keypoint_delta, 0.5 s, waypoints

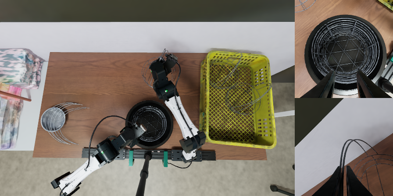R 65 754 389, 6 39 92, 77 56 -29, 8. L -57 853 8, 50 78 38, 61 0 -80, 32. Camera 1102, -1 98 22, 100 1 0

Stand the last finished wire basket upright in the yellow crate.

R503483492506496500493488506 L500499500497501504502501496
